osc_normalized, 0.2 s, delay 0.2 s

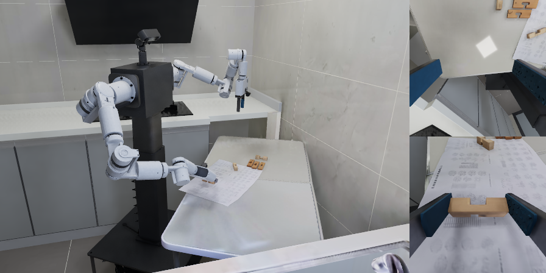R 390 -97 46, 16 78 -60, 98 -20 0, 69. L 417 409 288, -2 0 -100, 1 -100 0, 94. Camera 846 -1413 778, -32 88 -34, 94 34 0

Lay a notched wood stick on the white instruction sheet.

[0.007, 0.003, -0.034, 0.000, 0.000, 0.000, -0.21, 0.000, 0.000, 0.000, 0.000, 0.000, 0.000, -1.00]
